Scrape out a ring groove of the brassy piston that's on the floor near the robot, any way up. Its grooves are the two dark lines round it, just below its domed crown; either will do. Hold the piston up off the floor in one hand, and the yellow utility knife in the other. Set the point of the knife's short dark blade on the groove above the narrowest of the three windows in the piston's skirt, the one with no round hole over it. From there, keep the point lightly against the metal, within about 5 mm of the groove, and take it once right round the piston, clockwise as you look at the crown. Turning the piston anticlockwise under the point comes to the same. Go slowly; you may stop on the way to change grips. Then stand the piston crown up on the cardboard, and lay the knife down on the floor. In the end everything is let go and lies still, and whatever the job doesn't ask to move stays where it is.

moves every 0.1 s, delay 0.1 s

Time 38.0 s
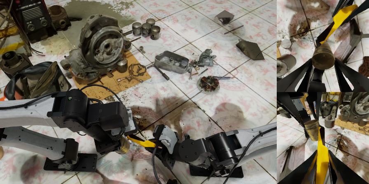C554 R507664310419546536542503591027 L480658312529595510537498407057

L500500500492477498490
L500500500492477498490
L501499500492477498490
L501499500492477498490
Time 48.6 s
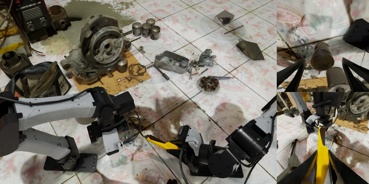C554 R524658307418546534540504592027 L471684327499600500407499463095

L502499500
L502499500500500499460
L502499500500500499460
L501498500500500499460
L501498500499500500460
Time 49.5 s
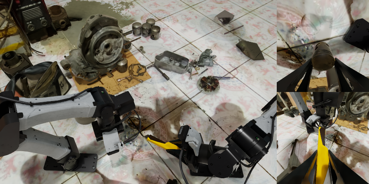C554 R524658307418546534540504592027 L471684327498600499407498463057

R495502502 L511451487507518493490
R490503505 L518448478513532487490
R483508507 L519453469515542483490
R481516507505497496490 L518459470516545482490
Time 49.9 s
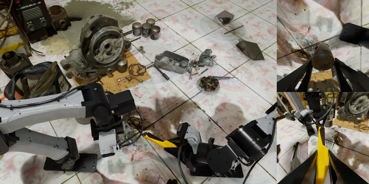C554 R520655308416542535543511589027 L476668319511599505401511490057

R479524505506495493490 L513469475514540485490
R478527504506494492490 L510474481512533487490
R479526503504494492490 L506483492509520493490
R480525502504494492490 L504489499507511496490
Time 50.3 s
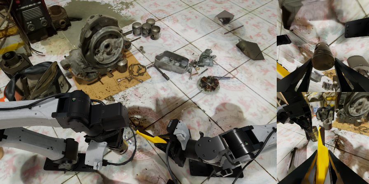C554 R511658312417542537544508590027 L479660310527596506407524528057

R488521500503494493490 L503493503505505497490
R496519499502495494490 L502494503504503498490
R501515499502496496490 L502494503504502498490
R502513499502498498490 L502494503504501497490
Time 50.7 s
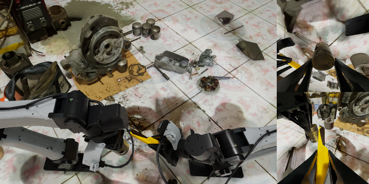C554 R509660311417545534541505591027 L479660310527596507408524532057

R502512500 L502495502503501498490
R502511501 L501496502
R502507502 L501498501
R501503501
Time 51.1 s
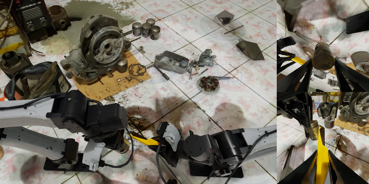C554 R509663311418546534540503592027 L479659311528595509409524533057

hold
hold
hold
hold
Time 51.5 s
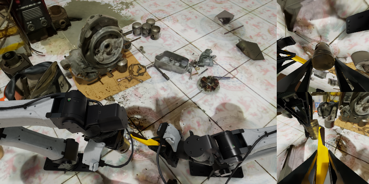C554 R509663311418545534540503592027 L479659311529595509409524533057

R499501499 L500500499500500501490
R498503499499499499490 L500501499500501503490
R497504498 L500501500500501503490
R496505497
R495505495 L498502500
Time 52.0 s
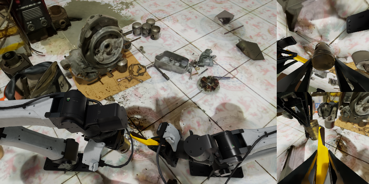C554 R509663311417545534540504592027 L480658311529595509409525534057

R495505496 L498502500
R496505496 L498502500
R496504495
R497503496
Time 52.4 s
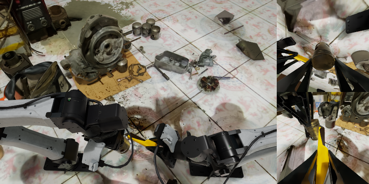C554 R507664311418545534539503592027 L479658311528596509409523534057

R498503497
R499502497 L501500500499496500490
R499502497 L501499500498492499490
R499502497 L501499500496487498490
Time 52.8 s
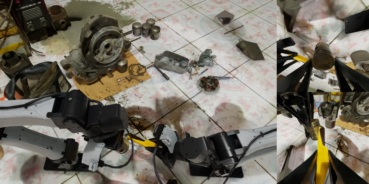C554 R507664311418545534540502592027 L479659311527596509408522532057

R499502497 L501499500494482498490
R499502497 L501499500493480498490
R500501498 L502499500493478497490
L501499500493477497490
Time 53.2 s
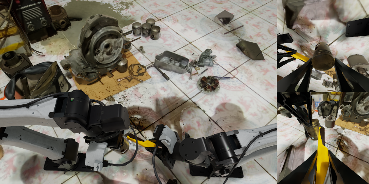C554 R507664310418546535540503591027 L479659310526596508404524517057

L501499501493476497490
L501499501493476497490
L502499501492476497490
L502499501492475497490
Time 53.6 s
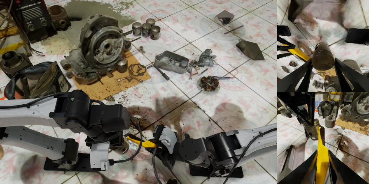C554 R507664310418546535540503592027 L479659310526596508404526496057

L502499501492475497490
L502499502493477497490
L502499502494479497490
L502499502495484498490
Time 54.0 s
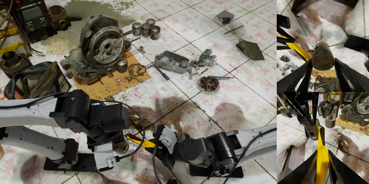C554 R507664310418546534540503592027 L479659310526596508407527474057

L502499502497489498490
L502499502498493499490
L502499502498495499490
L502499502499495499490
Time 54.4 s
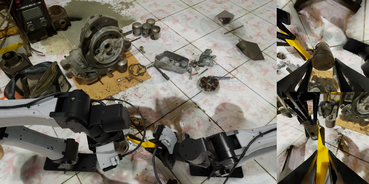C554 R507664310418546534540503592027 L480659310525596508408527470057

L501499502499496498490
L501499502499497499490
hold
hold
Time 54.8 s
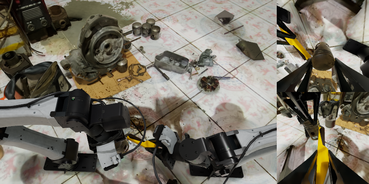C554 R507664310418546535540503591027 L479659311525596507409526467057

hold
hold
L501500500499496499490
L501499500498493498490
L501499500497488498490
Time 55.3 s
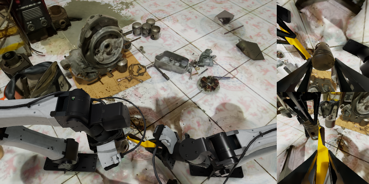C554 R507664310418546535540503591027 L480659310526596507411527462057

L501500500495484498490
L501500500494482498490
L500500501494481498490
L500500501494480498490
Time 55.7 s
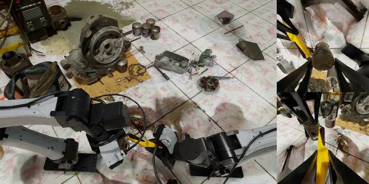C554 R507664310418546535540503591027 L480659310527596506418526449057

L500500500494480498490
L500500500494479498490
L500500501494479498490
L500500501494479498490
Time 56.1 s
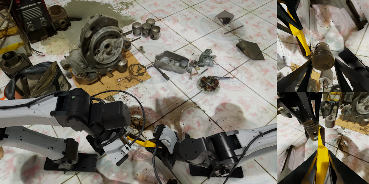C554 R507664310418546535540503591027 L480659310527596506431524432057

L500500501494479498490
L500500501494479498490
L500500501494479498490
L499500501494479498490
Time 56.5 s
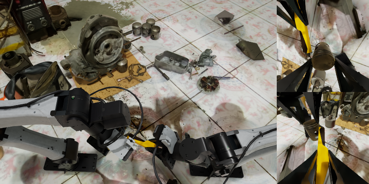C554 R507664310418546535540503591027 L481659311527596506447520418057

L499500502494479498490
L499500502494479498490
L499500501494480498490
L499500501494480498490
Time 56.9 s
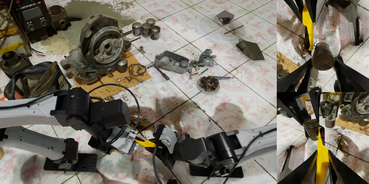C554 R507664310418546535540503591027 L481658311528596505467515407057

L499500501494479498490
L499501501494479498490
L499501502494479498490
L499501502494479498490
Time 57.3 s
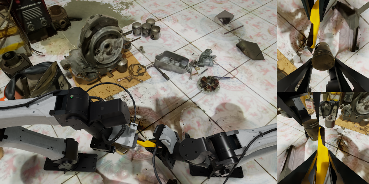C554 R507664310418546535541503591027 L481658311529595505487509401057

L498502503494479498490
L498502503495479499490
L497503504495479499490
L497503504496480500490
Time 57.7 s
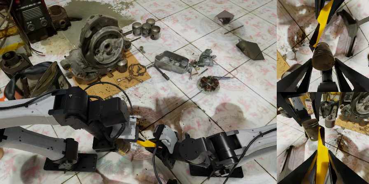C554 R507664310418546535541503591027 L481658311531595504507502400057

L496503504497482500490
L496504504499487501490
L496504504500492501490
L496504504501496501490
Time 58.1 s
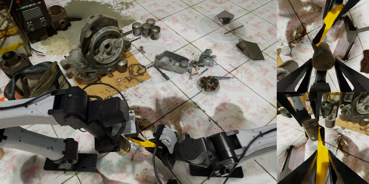C554 R507664310418546535540503591027 L481657311531595504519498402057

L496504504502498501490
L496504504502499502490
L496505503502499502490
L497505503502499502490
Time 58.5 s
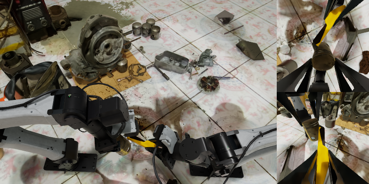C554 R507664310418546535540503591027 L481657311531595504520497402057

L497504503502499502490
L497505503502500502490
L497505503
L497504502
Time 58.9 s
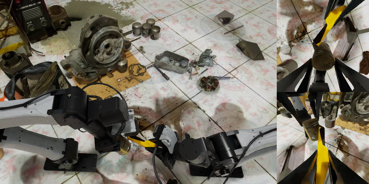C554 R507664311418546535541503591027 L481658311531595505521499402057

L498503501
L499502500
hold
hold
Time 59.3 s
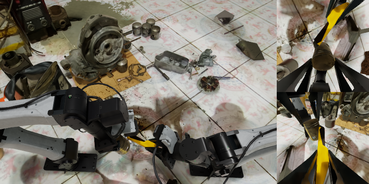C554 R507664310418546535541503591027 L480658312530595506521499402057

hold
R499499499 L500500500499497500490
L500500500498493499490
L500500500496487499490
L500500501494482498490
L500499500493479498490
L500499500493477497490
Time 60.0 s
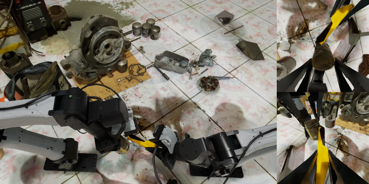C554 R507664310418546535541503591027 L480659312529595507533496406057

L501498499492477497490
L501498499492477496490
L501498499492477496490
L501498499492477496490
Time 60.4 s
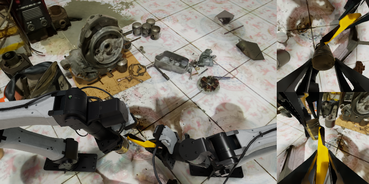C554 R507665310418546535540503591027 L480659312530595507552490415057

L502498499492476496490
L502498500492476496490
L502498499492477496490
L502498499492477496490
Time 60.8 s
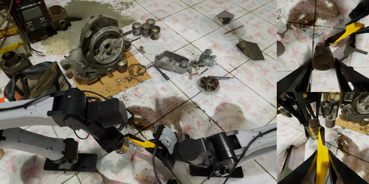C554 R507665310418546535540503591027 L479659312530595508569484429057

L502497499492477496490
L502497499492476496490
L502498499492476496490
L502498499492477496490
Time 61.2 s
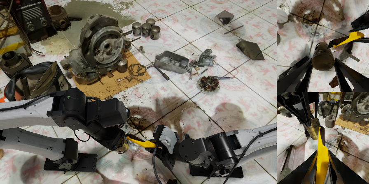C554 R507665310418546535540503591027 L479659313530595508582479447057

L502498499492477496490
L502498499492477496490
L502498498492477496490
L501498499492477496490
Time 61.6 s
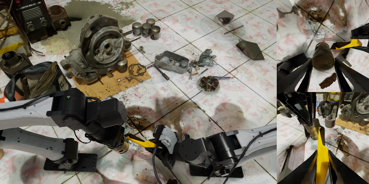C554 R507664310418546535541503591027 L479659313530595509591474468057

L501498499492477496490
L501498498492477496490
L502498498492477496490
L502498498493476496490
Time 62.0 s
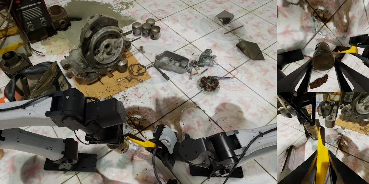C554 R507664310418546535541503591027 L479659313530595509595471490057

R500501500 L501498498493479497490
L501498499494480497490
L501498499496487497490
L501498499498492498490
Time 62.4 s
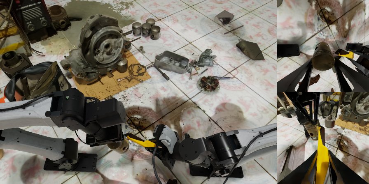C554 R507664310418546535541503591027 L479659313530595509595469510057

L502498498499496498490
L502498498
L502498498
L502498499
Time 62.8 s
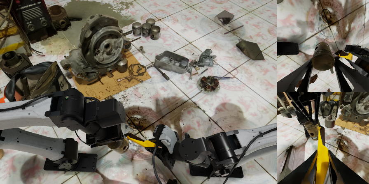C554 R507664310418546535541503591027 L479659313530595510594469513057

L502498499
L502498499
L502498499
L502499499
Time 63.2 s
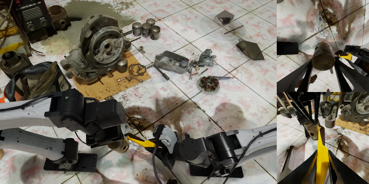C554 R507664310418546535541503591027 L479659313530595510594468514057

L502499499
L501499499
L501499499
L501499499
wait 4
R508499504500501500490
R516497508
R523504522500510498490 L500501505499506501490
